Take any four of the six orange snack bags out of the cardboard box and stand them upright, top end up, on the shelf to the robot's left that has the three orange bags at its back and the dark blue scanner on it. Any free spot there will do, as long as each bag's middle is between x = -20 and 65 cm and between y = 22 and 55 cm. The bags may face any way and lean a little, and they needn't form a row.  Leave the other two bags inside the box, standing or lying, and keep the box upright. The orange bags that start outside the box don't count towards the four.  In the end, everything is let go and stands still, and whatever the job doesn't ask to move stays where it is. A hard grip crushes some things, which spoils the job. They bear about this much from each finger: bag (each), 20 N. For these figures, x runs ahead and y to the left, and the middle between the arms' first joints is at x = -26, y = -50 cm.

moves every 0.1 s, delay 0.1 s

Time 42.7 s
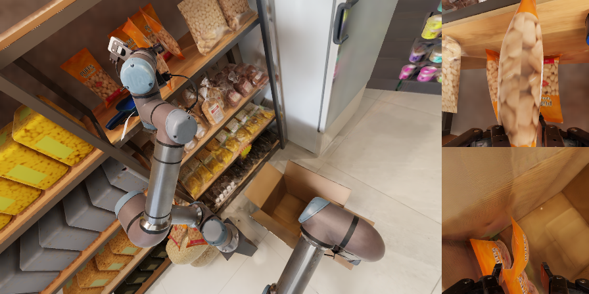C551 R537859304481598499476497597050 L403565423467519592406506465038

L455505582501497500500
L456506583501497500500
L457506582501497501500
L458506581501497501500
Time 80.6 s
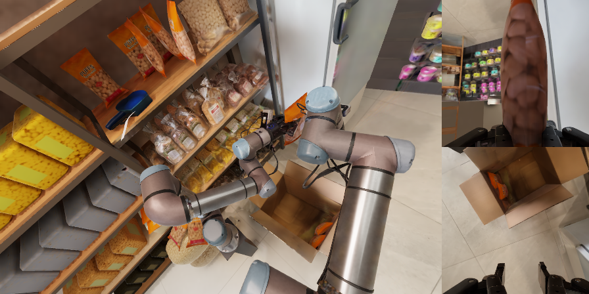C551 R559675346528596509466501594044 L529666392578523558441498581030

L445398527501477497500
L442399526502477497500
L439401525502476497500
L436403524502476497500
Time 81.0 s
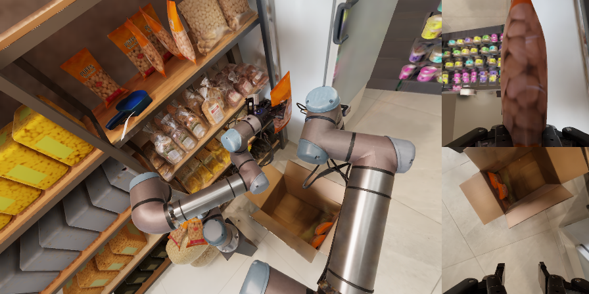C551 R559675346528596509466501594044 L517644398568521571428499569030

L432405522502475497500
L428407520502474498500
L424410518502472499500
L421412517501471500500
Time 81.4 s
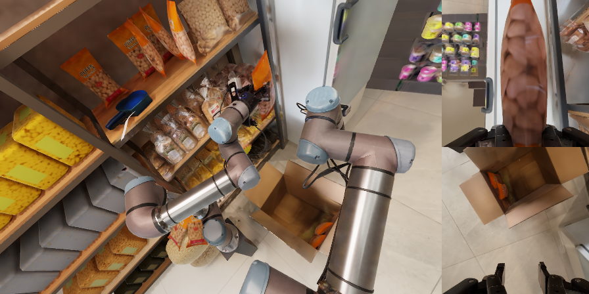C551 R559675346528596509466501594044 L502622404552519583415499553030

L416416514501470501500
L413418512501470502500
L408423509501469502500
L405426507501469502500
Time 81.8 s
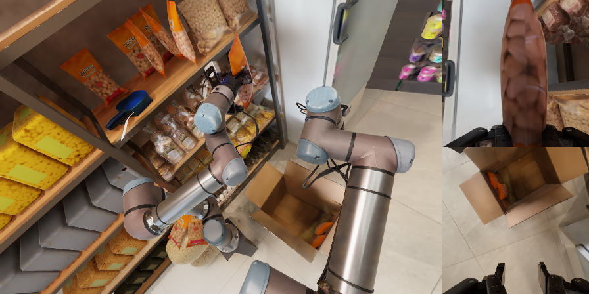C551 R559675346528596509466501594044 L483601408530518594405498530030

L402430505501468502500
L400433503501468503500
L398435502501468503500
L398436502501468503500
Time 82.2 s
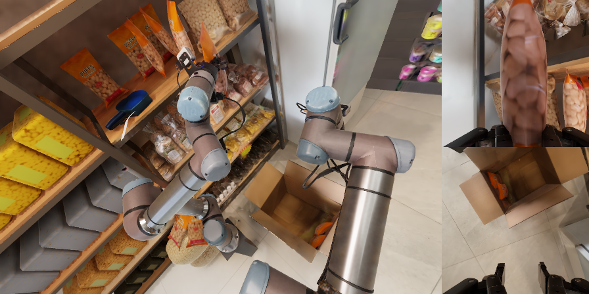C551 R559675346528596509466501594044 L460584410504518598400496504030

L399440509501468503500
L400444515501467503500
L409457530501472502500
L418469542501478502500
